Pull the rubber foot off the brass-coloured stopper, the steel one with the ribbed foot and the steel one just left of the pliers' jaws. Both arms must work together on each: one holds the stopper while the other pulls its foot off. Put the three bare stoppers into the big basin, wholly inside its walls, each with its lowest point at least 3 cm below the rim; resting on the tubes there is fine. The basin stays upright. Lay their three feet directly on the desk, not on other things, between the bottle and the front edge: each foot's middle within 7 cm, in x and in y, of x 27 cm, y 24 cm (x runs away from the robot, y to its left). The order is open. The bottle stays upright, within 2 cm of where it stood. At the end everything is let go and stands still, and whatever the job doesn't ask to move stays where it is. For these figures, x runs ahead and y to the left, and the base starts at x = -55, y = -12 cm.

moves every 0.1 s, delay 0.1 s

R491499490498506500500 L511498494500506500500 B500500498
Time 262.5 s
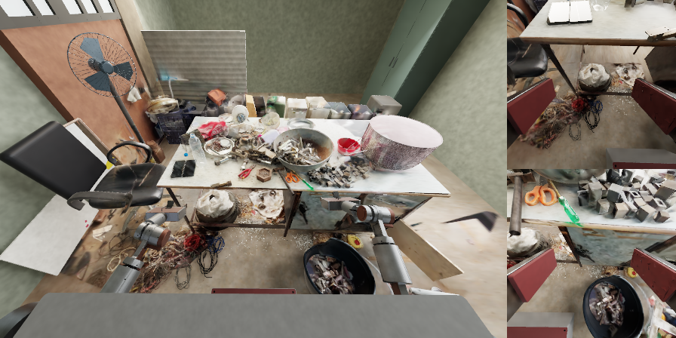C545 R605703385501570571600496502085e609661249 L392706375499564577600501501084e387663235 E500545

R484497481496513501500 L523493490501512500500
R472496468493520502493 L536491483501518500500
R465495460491525503493 L545490479500522499495
R459494455490527504491 L550489475500525499493
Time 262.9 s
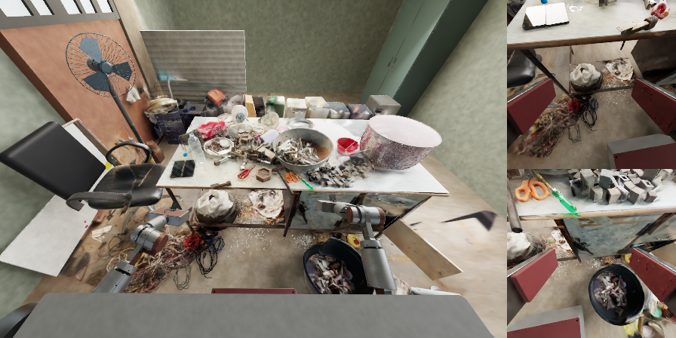C545 R596701372519576562597496475080e589661246 L406704369517565574597501477083e374661233 E500545

R458494452490529505493 L553489474501527500495
R456494452491529506491 L553489474501527500494
R455494452492529507493e456487500 L553488474500527499495
R456493452493528508491e469488501 L553487475500526499494
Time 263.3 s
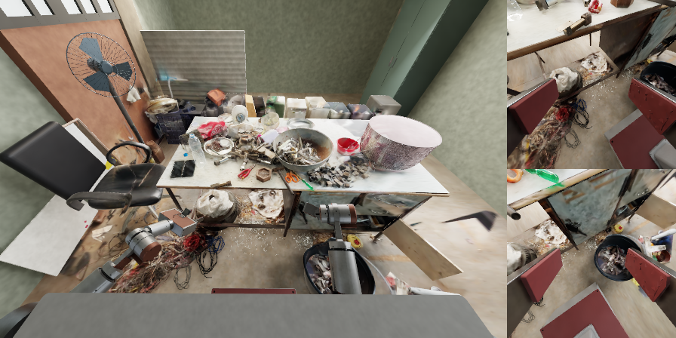C545 R578699351534586539577499436070e562656244 L429701356545565561581500441076e356654239 E500545

R459493452493528508493 L553487474501526500495
R457493452493529509491 L554486474501527500494
R456493452494529510493e474488497 L555486475500527499495e480474556
R458494453496527510492e494498498 L554486476500527499495e490475558
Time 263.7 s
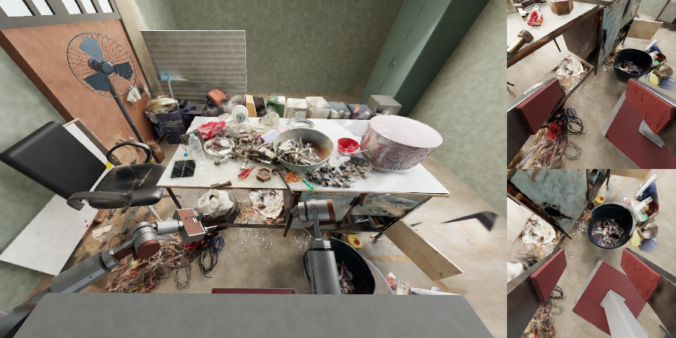C545 R564697333535592519548499412061e550651242 L449698346563565542555500417070e346646254 E500545

R462494456497526509493 L553486476501527499500
R470495466498521507494 L554485475500526499494
R475496474499515506495e503503496 L554484475500526499495
R487498486500508504500e511506502 L553485476500526499494e539505534
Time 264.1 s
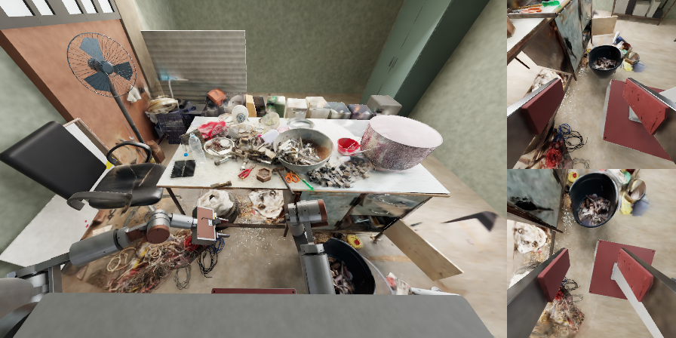C545 R549694317528596505515500401053e547650240 L470694335574565514519500402065e348638276 E500545

R497500497 L552486477500524499500e548513524
L544488479499519498500
Re516507512 L533488485500515498500
Re516507512 L518492492501508499500e521508503
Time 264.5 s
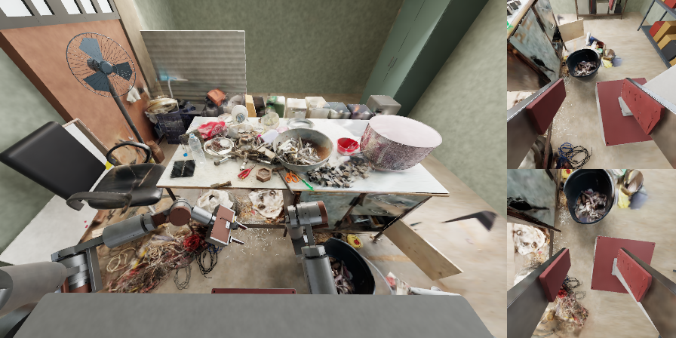C545 R547694314525597504511501401052e551652240 L490690325575565488484499401061e363640288 E500545

R502500502 L508495498e511510494
L503497499
L502496499
L502496500
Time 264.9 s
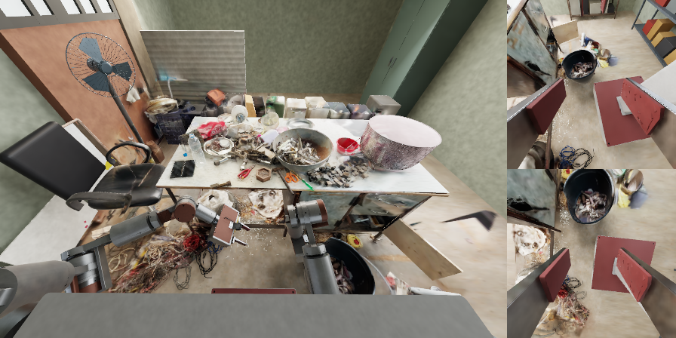C545 R547694314525597504511501401052e553653242 L491690324575565486482499402061e367641289 E500545

L502497500
L501498500
hold
B504503501
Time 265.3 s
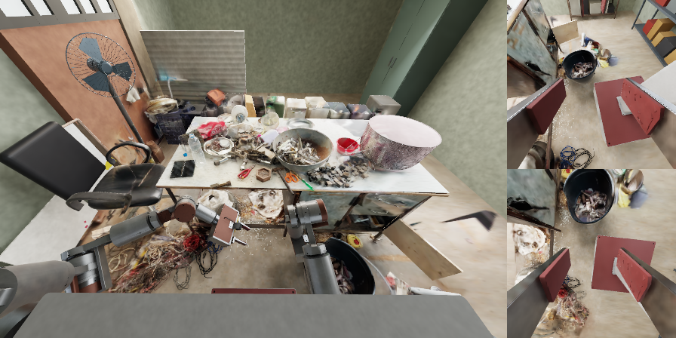C545 R547694315525597503511501401052e553654243 L491689325575565486482500402061e367641289 E500545

B508506502
B512508502
B515511502
B517512503
B517512503
B517513503
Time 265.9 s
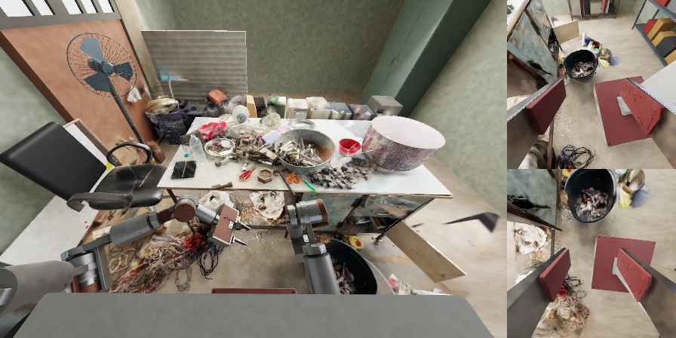C545 R549685316525597503511501401052e556644244 L493680326575565486482500402061e369631290 E500545

B517513503
B517513503
B517512503
B517512503
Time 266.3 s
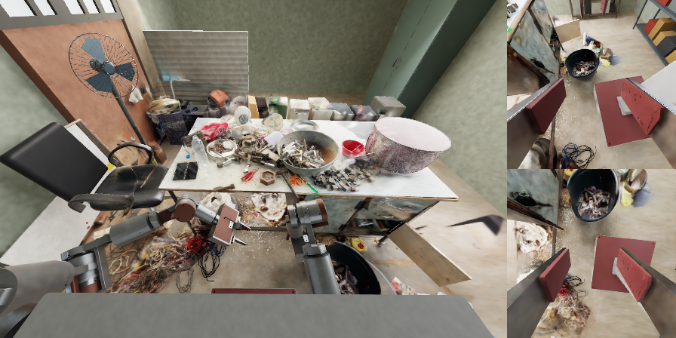C545 R545691317525597503511501401052e552650245 L489686327575565486482500402061e365638291 E500545

B517512503
B516512503
B516513503
B517513503
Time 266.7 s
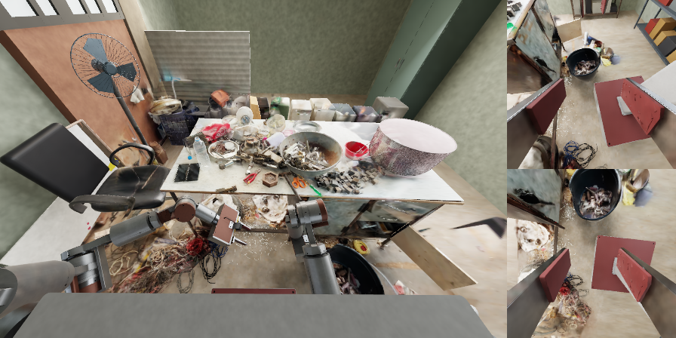C545 R546687317525597503511501401052e553646245 L490682327575565486482500402061e366634292 E500545

B517513503
B517513503
B517512503
B517512503
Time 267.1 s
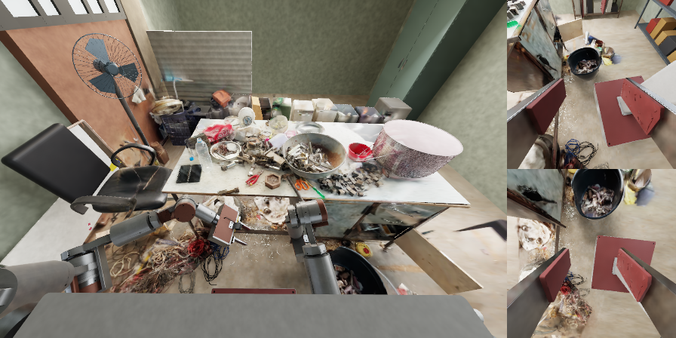C545 R550688318525597504511501401052e557648246 L494683328575565486482500402061e370635291 E500545

B517512503
B517513503
B517513503
B517513503
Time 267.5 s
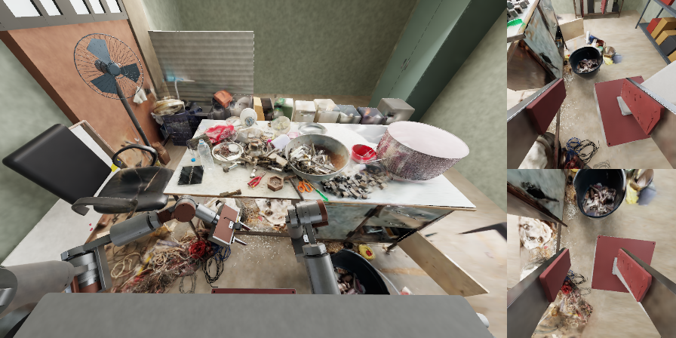C545 R550689317525597503511501401052e557649245 L494684327575565486482500402061e370636291 E500545

B517513503
B517512503
B517512503
B517512503
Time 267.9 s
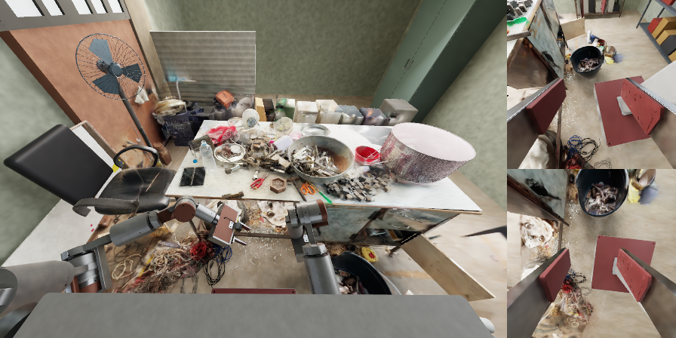C545 R549689319525597504511501401052e557648247 L494684329575565487482500402061e369635292 E500545

B516512503
B516513503
B516513503
B517513503
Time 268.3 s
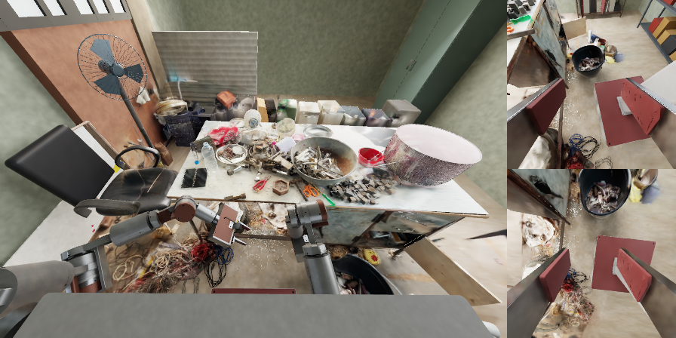C544 R547687317525597503511501401052e554646245 L492682327575565486482500402061e367633292 E500545

B517513503
B517512503
B517512503
B517512503
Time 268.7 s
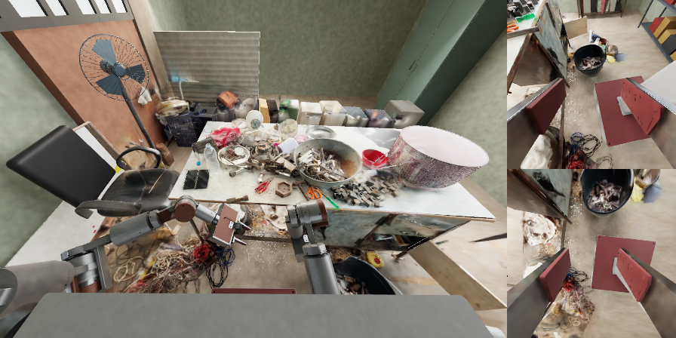C545 R549686315525597503510501401052e556646243 L494681326575565486481500402061e369633291 E500545

B517512503
B517513503
B517513503
B517513503
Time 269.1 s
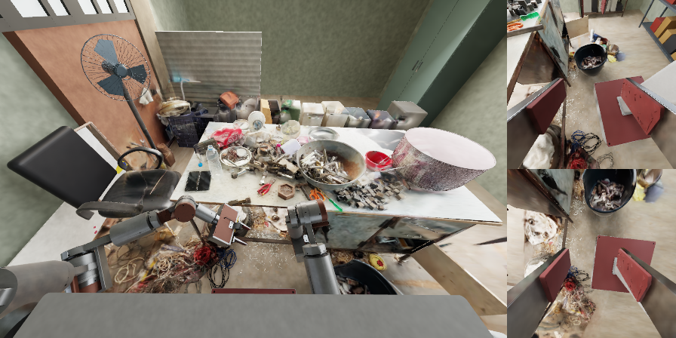C545 R548689315525597503511501401052e554649243 L492684325575565486482500402061e368636290 E500545

B517513504
B517512504
B517512503
B517512503
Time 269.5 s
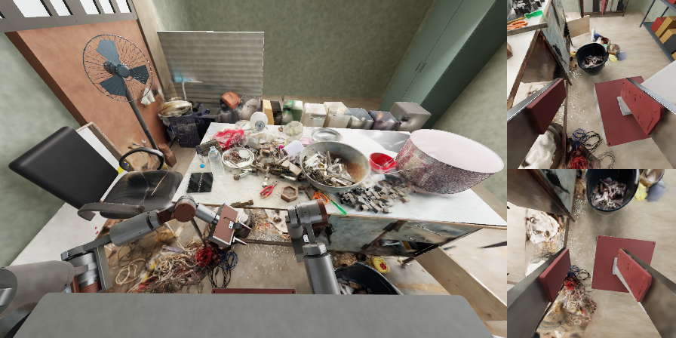C545 R549690316525597503511501401052e556650244 L493685327575565486482500402061e369637292 E500545

B517512503
B517513503
B517513503
B517513503
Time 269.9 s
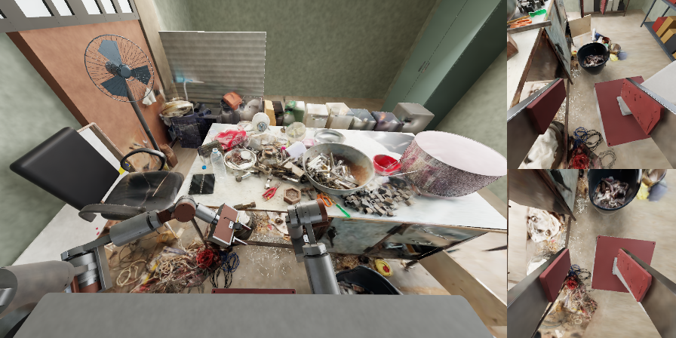C545 R549694316525597504511501401052e556653244 L493689326575565487482500402061e369640289 E500545

B517513503
B517512503
B517512503
B517512503
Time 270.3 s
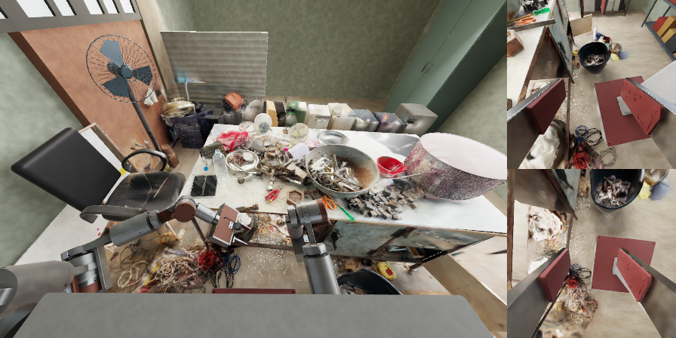C545 R550690322525597504512501401052e558650251 L495685332575565487483500402061e370637296 E500545

B517512503
B517512503
B517513503
B517513503
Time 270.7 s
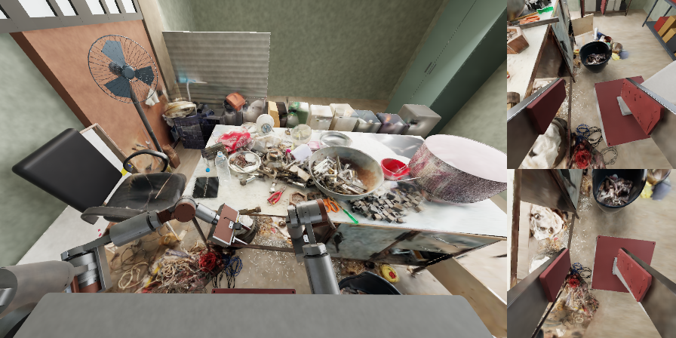C545 R547688316525597503511501401052e553647244 L491683326575565486482500402061e367634291 E500545

B516513503
B517513503
B517512503
B517512503
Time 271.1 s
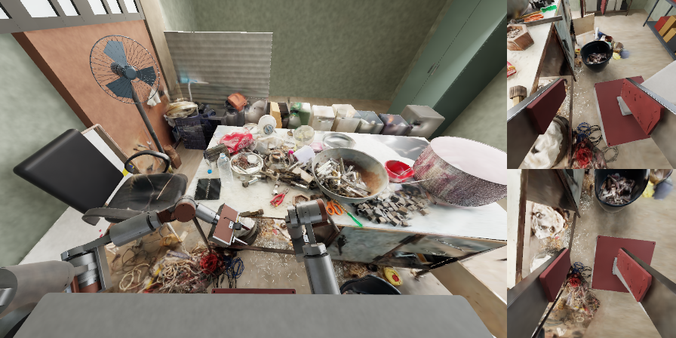C545 R549690320525597504511501401052e556649248 L493685330575565486482500402061e369637294 E500545

B517512503
B517512503
B517512503
B517513503
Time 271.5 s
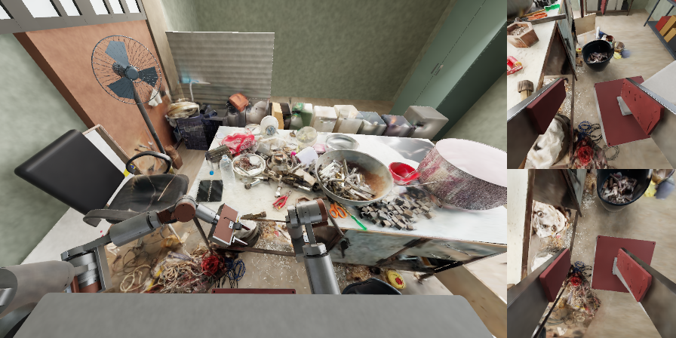C545 R547692322525597504513501401052e555651250 L491687331575565488484500401061e367638293 E500545

B517513503
B517513503
B517513503
B517512503
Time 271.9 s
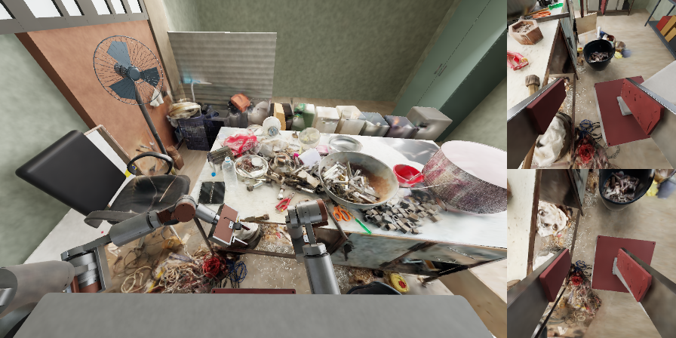C545 R544691316525597504512501401052e552650244 L488686325575565487483500401061e365638288 E500545

B517512503
B517512503
B517512504
B517512504
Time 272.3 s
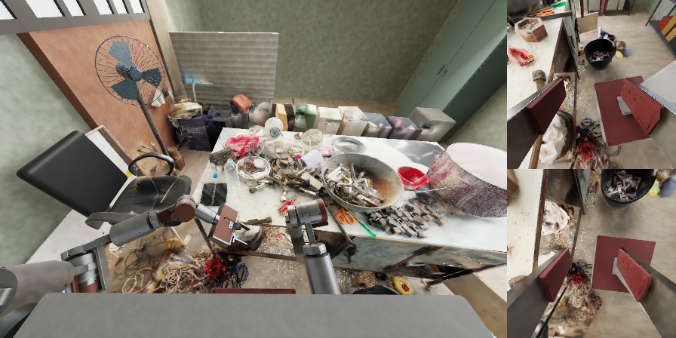C545 R552684318525597503511501401052e558643246 L496679328575565486482500402061e371630293 E500545

B517513503
B517513503
B517513503
B517513503
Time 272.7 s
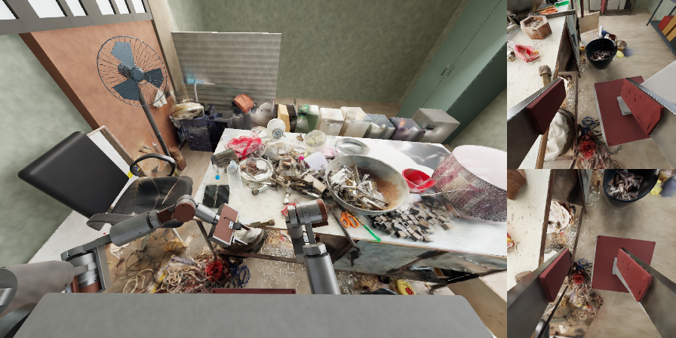C545 R549688318525597503511501401052e555647246 L493683328575565486482500402061e369634292 E500545

B517512503
B517512503
B516512503
B516512503
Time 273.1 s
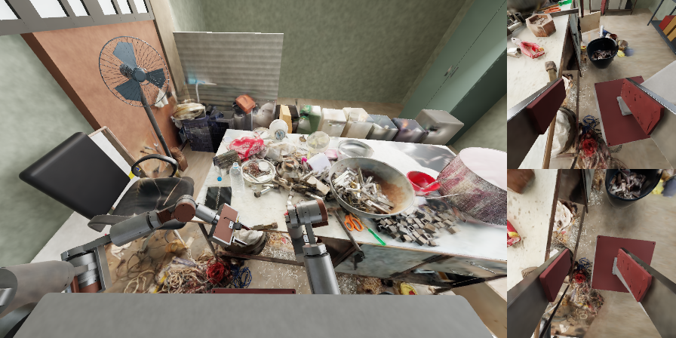C545 R549687318525597504511501401052e557646246 L494682328575565486482500402061e369634292 E500545

B516512503
B517512503
B517512503
B517513503
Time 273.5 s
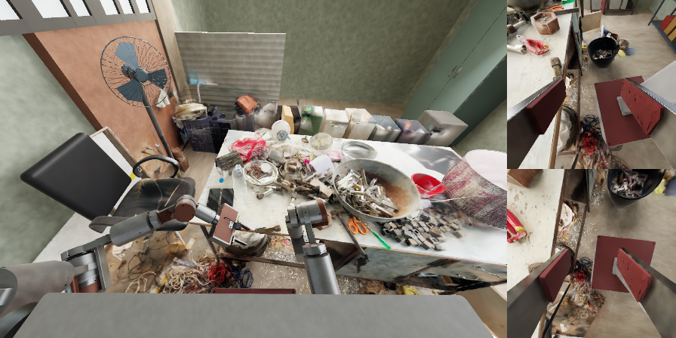C545 R549688316525597503511501401052e556647244 L494683326575565486482500402061e369634291 E500545

B517513503
B517513503
B517512503
B517512503
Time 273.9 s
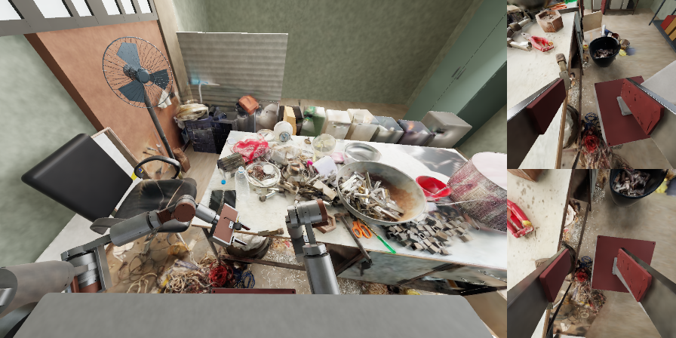C544 R550689316525597503511501401052e557648244 L494683326575565486482500402061e370635290 E500545

B517512503
B517512503
B517513503
B517513503
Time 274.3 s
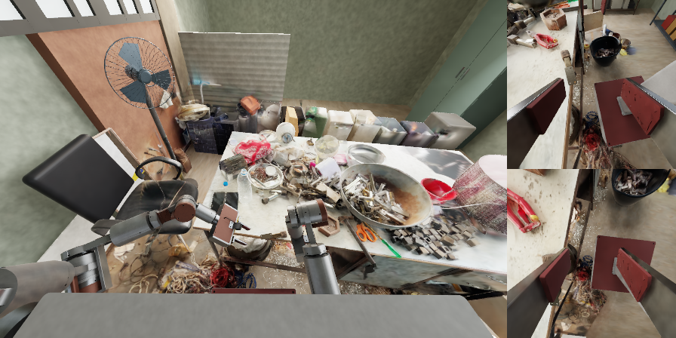C545 R550690314525597504511501401052e558649242 L495685324575565486482500402061e371636288 E500545

B517513503
B517512503
B517512503
B517512503
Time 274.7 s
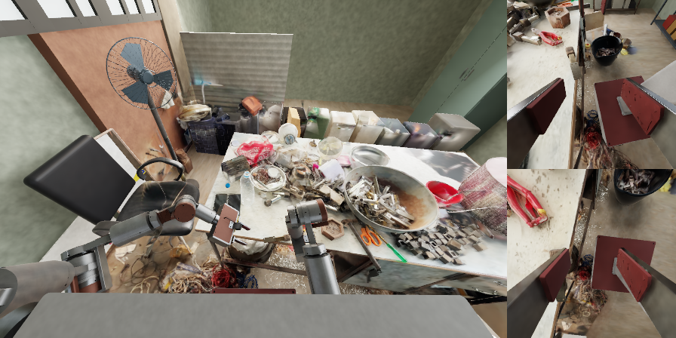C545 R550690318525597504513501401052e559649246 L495685327575565488484500401061e371636288 E500545

B517512503
B517512503
B517513503
B517513503
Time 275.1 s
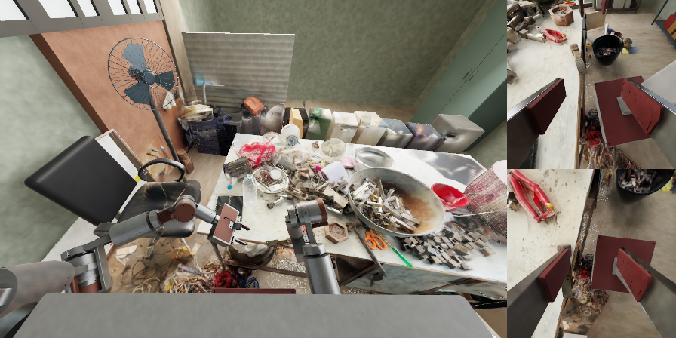C545 R548688319525597503511501401052e555647247 L493683329575565486482500402061e368634294 E500545

B517513503
B517512503
B517512503
B517512503
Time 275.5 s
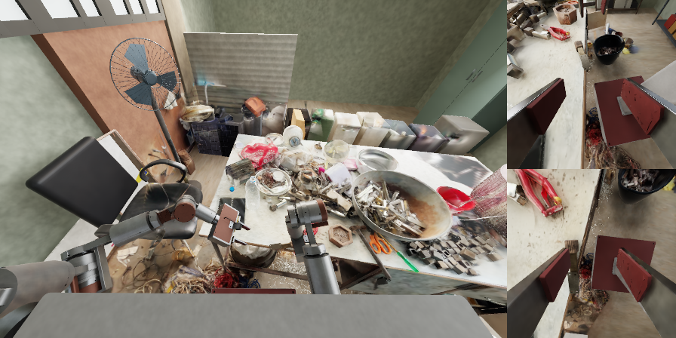C545 R548690315525597504512501401052e555649243 L492685324575565487483500402061e368636288 E500545

B517512503
B517512503
B517512503
B517513503
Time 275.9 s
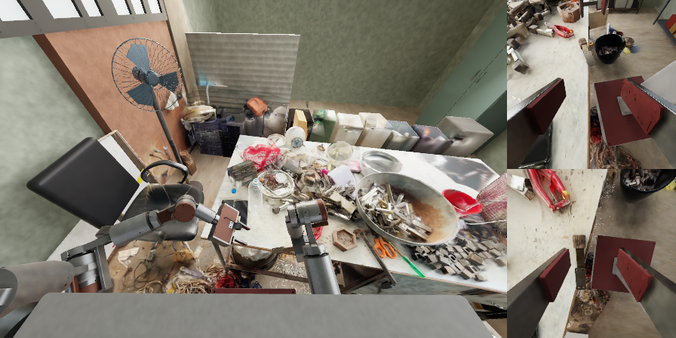C545 R551691317525597504512501401052e559651245 L495686326575565487483500401061e371638289 E500545

B517513503
B517513503
B517512503
B513509503
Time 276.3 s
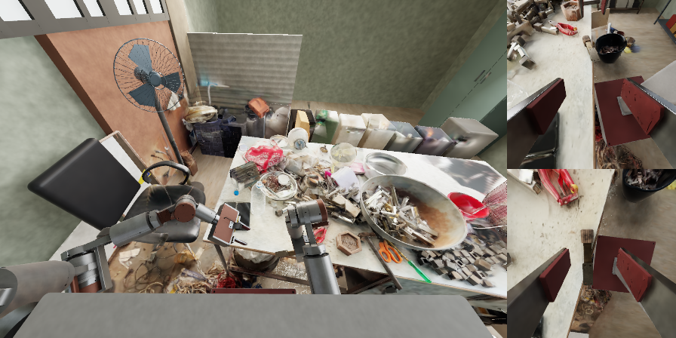C544 R548688319525597504512501401052e556647247 L492683329575565487483500401061e369635291 E500545

B509506502
B505504501
hold
hold
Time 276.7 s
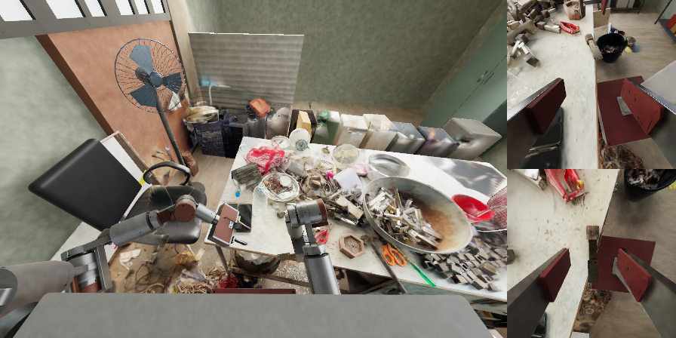C545 R550687316525597503511501401052e557647244 L494682327575565486482500402061e370634291 E500545

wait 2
R500510500
R499521499
R499533499499499499500e520509501
R498540499e526511503
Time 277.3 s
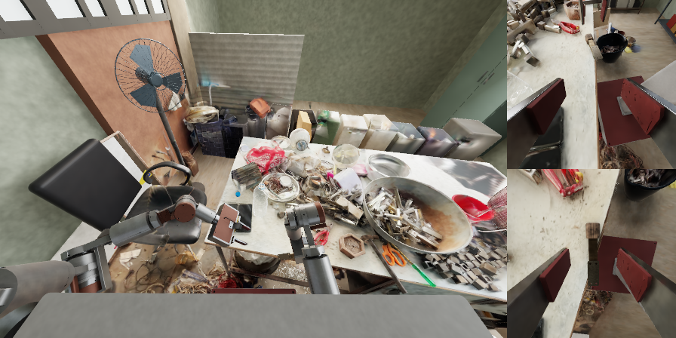C545 R549696316526597502511500401052e559648243 L494682327575565486482500402061e370634291 E500545

R501539500
R500535500
R500527500
R500519500e517506506
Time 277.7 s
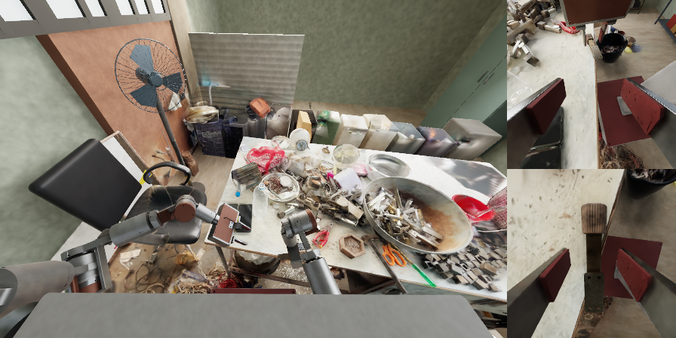C545 R549710316526596503512500401052e566651243 L494682327575565486482500402061e370634291 E500545

R500511500e519506509
R503507501
R501504500500500500460
R500502500500500500460
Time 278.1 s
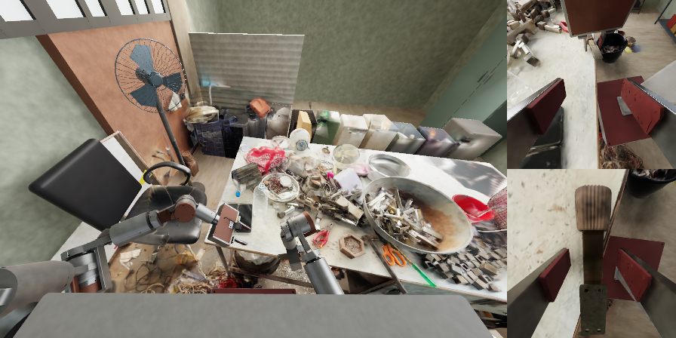C545 R549713316526596503512499401043e570652245 L494682327575565486482500402061e370634291 E500545

R500500500500500500467e508502506
R500500500500500500481e508502506
R500500501500500500482
R500500501500500500482
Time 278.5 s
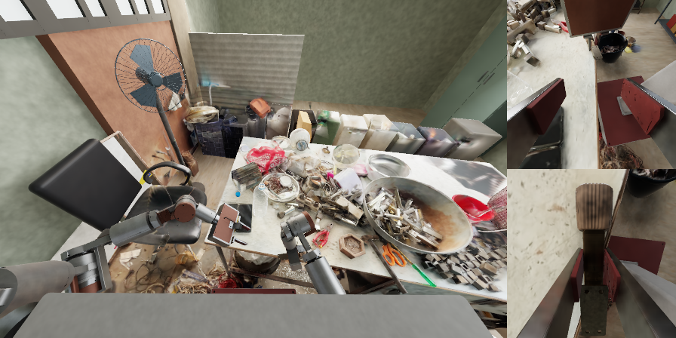C545 R549713316526596503511500401020e572653246 L494682327575565486482500402061e370634291 E500545

hold
R500491500
R500482500
R500476501500495500490 Le510513487
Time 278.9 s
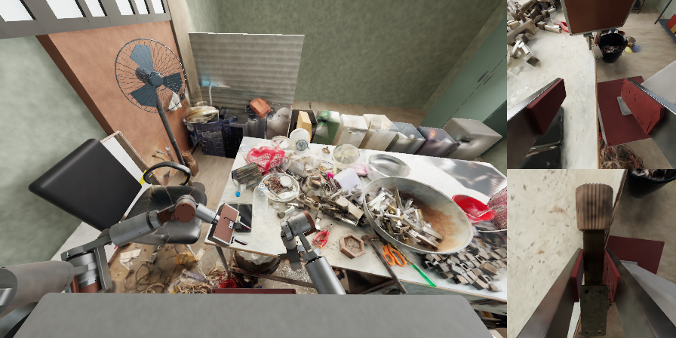C545 R549711316526596502511499401020e572653246 L494682327575565486482500402061e370634291 E500545

R500473502500491500490e513502512 Le512516484
R501477503500483501490e522504512 L501501498
R503483505500475501490
R504490505500469501490
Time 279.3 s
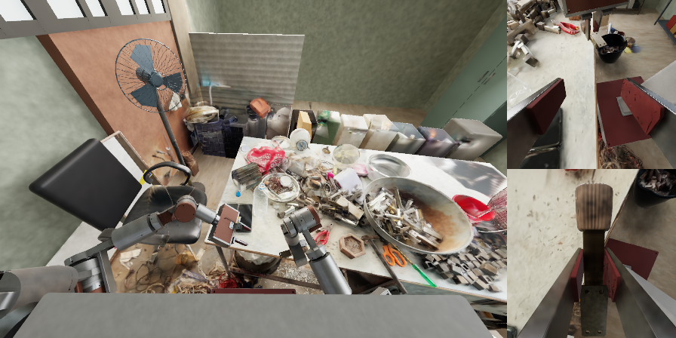C545 R549701317524597507531500405020e577654250 L495682326575565486482500402061e373638287 E500545

R504494505500465501490 Le511512487
R504495505500465500490 Le511512487
R504495505500465500490
R504495505499465501490
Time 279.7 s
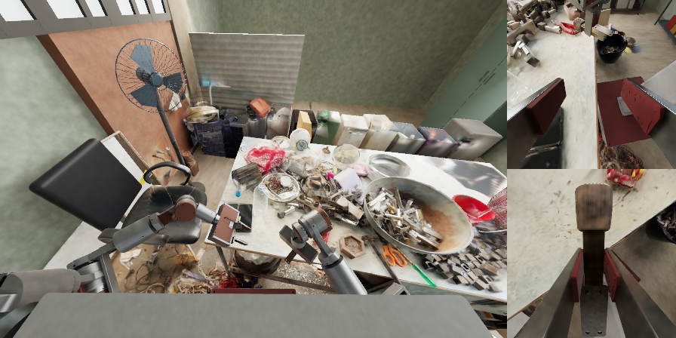C545 R550698318517597517574499433020e590655252 L495682326575565486482500402061e375640285 E500545

R505495506499465501490
R504495506499465500490 L507500501
R504495505499465500490 L515500501e520508496
R504495505499464500490 L524500502e528509498
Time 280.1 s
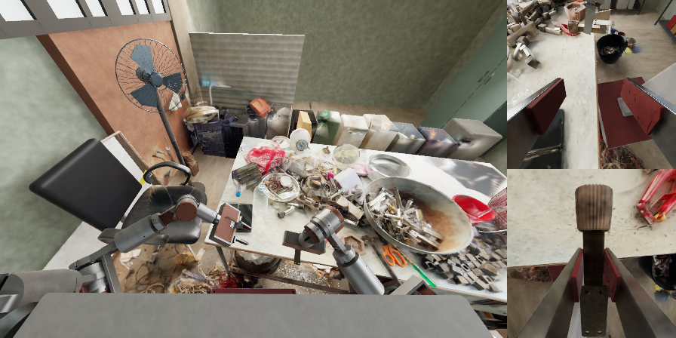C545 R551696320505598521598500481020e605655257 L497682327575565486481500402061e377640285 E500545

R505495505499464500490e530493512 L530501502
R505495505499465500490e528492513 L534500503
R504496504499466500490 L535500503
R504495505499465500490 L535500503499499500500e538505500
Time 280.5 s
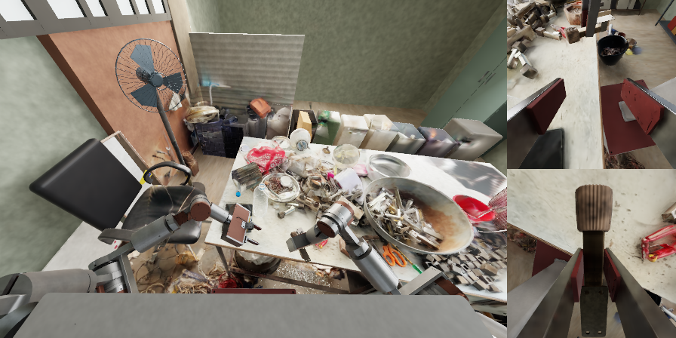C545 R552694322493598519594500535020e617651263 L509683327575565486481500402061e389642286 E500545

R504494505499465499490 L535500503e539505497
R505495505499465499490 L536500503
R505495505499465499490 L536500503
R505495505499467499490 L535499502
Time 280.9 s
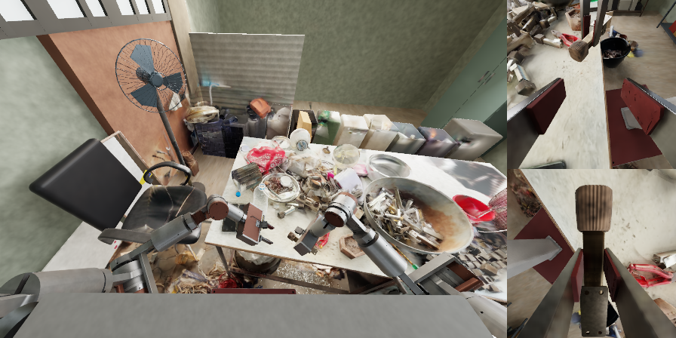C545 R554691324484598510556500583020e628645272 L525683329575565486482499402061e405642288 E500545

R504494505500468499490 L534499502
R504496504500475499490 L526500502
R503497503499481499490 L520499502
R502498501499490500490 L510500501
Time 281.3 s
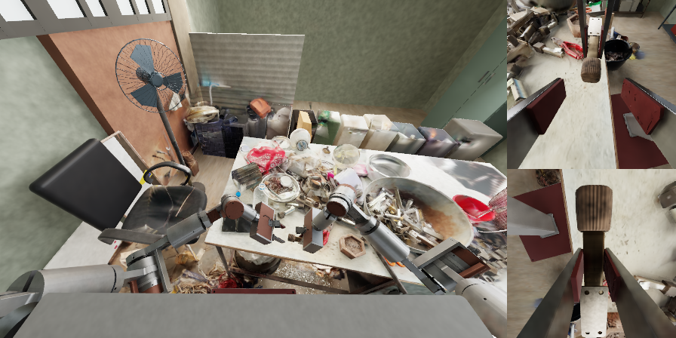C545 R555690325483598504522500598020e632640279 L536683329575565486482499402061e414641290 E500545

L503500500
hold
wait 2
L505503499500500500493
L509506498500500500493
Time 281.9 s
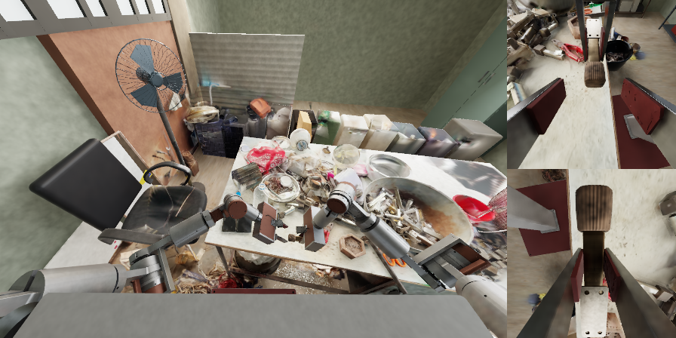C545 R555689326482598503516500599020e633639280 L538683329575565486482499402059e417640290 E500545

L513509496500500499492
L516512495500500499494
L515511496500500500494
L512508497500500500495
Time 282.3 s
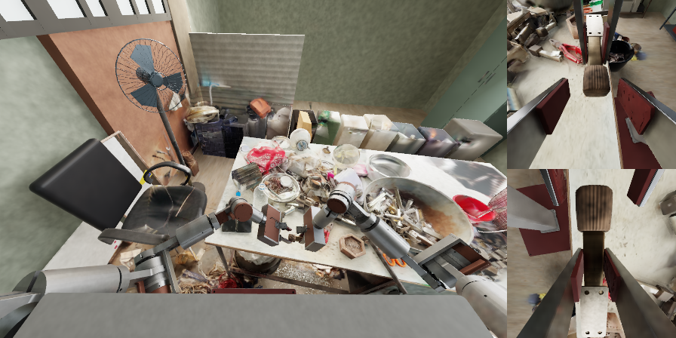C545 R555689326482598503516500599020e633639280 L544688328575564486482499402050e421640289 E500545

L506504498500500500460
L502501499500500500460
L500500499500500500470
L500500500500500500474
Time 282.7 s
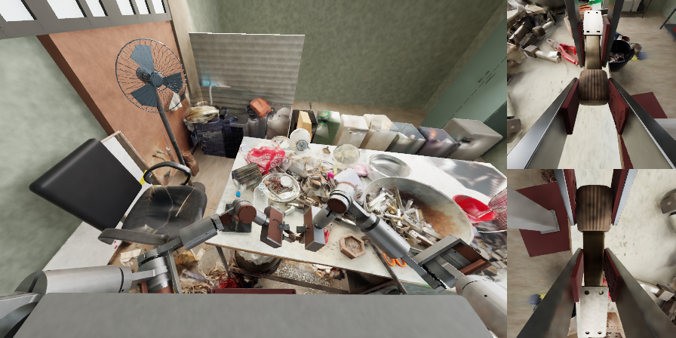C545 R555689326482598503518500598020e633639280 L545689328575564486482499402027e423639289 E500545

L500501500500500500474
L500501500500500500474
L495500501
L490500502
L485500502
L482500503
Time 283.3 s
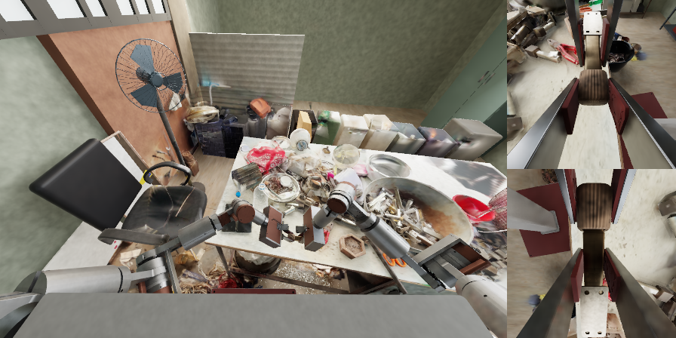C545 R555689326482598503517500599020e633639281 L544688328576564486482500402027e421640289 E500545

L483502503
L487501503
L493501501
L498501500
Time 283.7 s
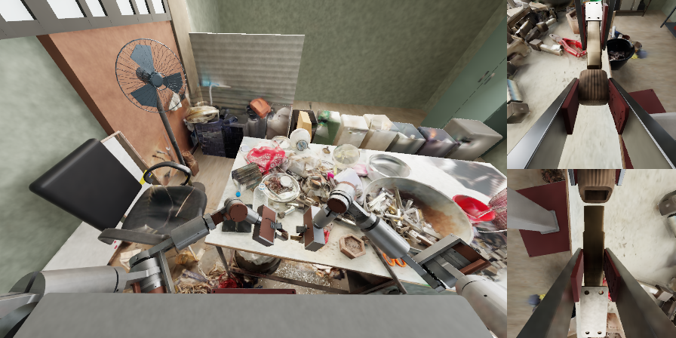C545 R555689326482598503517500598020e633639281 L537689330575565487482500402027e416641288 E500545

hold
hold
R514497500 L495508500
R528494500499499500490 L491517501
R545491499498499500490 L486527502
